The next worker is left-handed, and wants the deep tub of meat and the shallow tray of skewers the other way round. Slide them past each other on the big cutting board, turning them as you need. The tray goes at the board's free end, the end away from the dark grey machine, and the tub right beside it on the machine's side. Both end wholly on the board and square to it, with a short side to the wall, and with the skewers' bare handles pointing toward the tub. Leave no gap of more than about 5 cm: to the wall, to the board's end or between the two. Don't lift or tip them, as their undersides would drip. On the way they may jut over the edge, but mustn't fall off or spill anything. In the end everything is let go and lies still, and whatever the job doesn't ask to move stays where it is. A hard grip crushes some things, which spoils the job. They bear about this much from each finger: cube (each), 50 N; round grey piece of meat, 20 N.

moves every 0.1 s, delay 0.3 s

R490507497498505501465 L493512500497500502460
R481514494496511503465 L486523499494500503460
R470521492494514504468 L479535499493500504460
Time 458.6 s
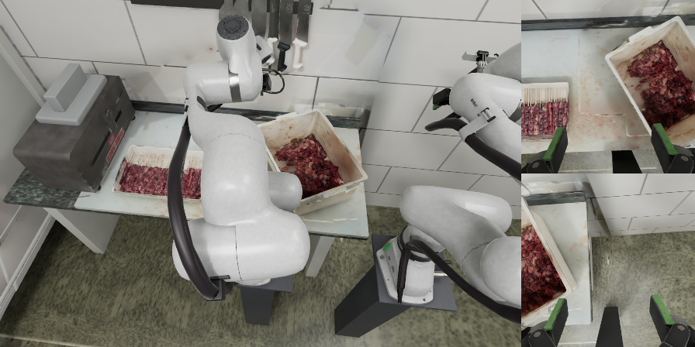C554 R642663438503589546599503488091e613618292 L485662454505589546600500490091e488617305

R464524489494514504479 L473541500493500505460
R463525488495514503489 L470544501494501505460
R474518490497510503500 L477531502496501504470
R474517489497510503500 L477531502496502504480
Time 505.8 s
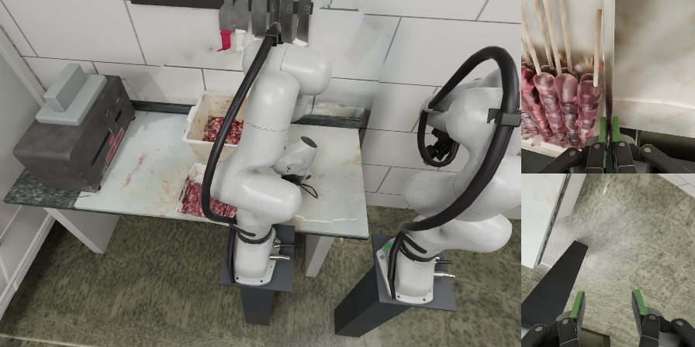C554 R656724434501600499592500540056e608591350 L513783414470591473595526482008e511612419

L527491503504496500493
L527491503504496500493
L527491503504496500493
L528491503503496500493
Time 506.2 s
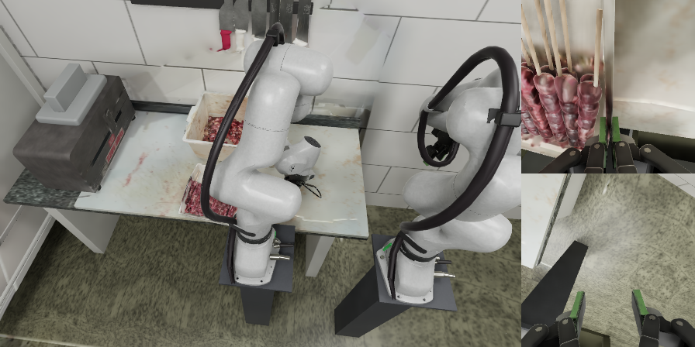C554 R656724434501600499592500540056e608591350 L517783414471592473595526483008e512613419

L528491503503495501493
L528491503503496501493
L528492503504496500493
L528492502504496500493
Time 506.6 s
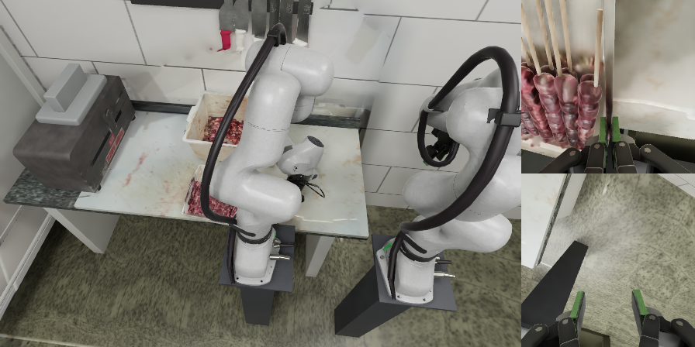C554 R656724434501600499592500540056e608591350 L520783414471592473595526484008e512613419

L529492502504495500493
L530492502504495500493
L531492502504495500493
L531492502503496500493e504496493
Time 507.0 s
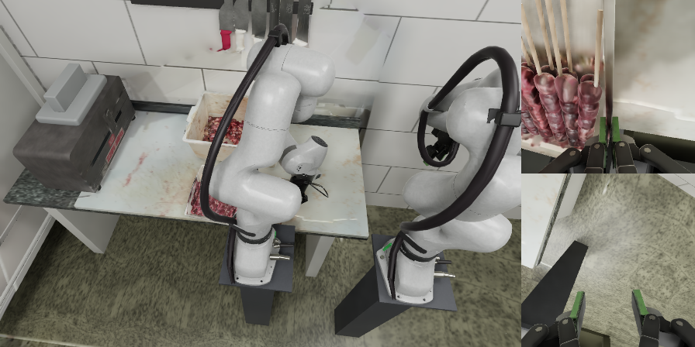C554 R656724434501600499592500540056e608591350 L523783414471592472595526485008e513613419

L532491503503496501493e504495493
L532489503503496501493
L533488504503495500493
L532487505504495500493
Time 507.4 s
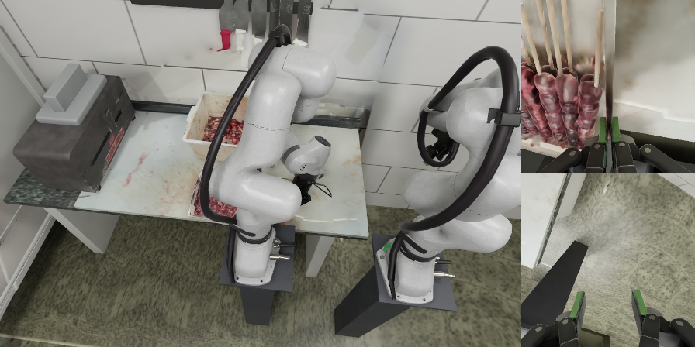C554 R656724434501600499592500540056e608591350 L527783414471592472596526486008e514613419

L531486505504495500493
L529485505503495500493
L525485504503495500493
L523484504503496500493
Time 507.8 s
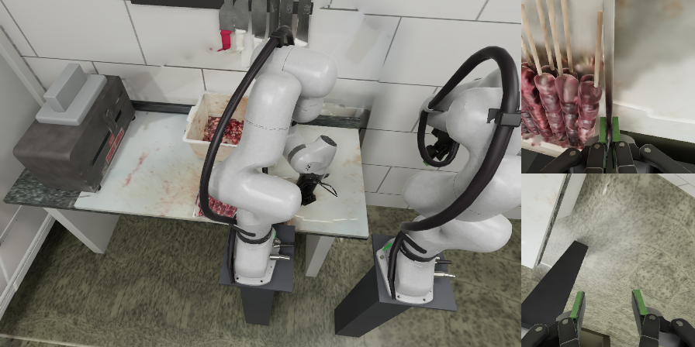C554 R656724434501600499592500540056e608591350 L532782415471592472596526487008e515614419

L521484504503496501493
L521483504503496501493
L519484504503496501493
L520483504504496501493
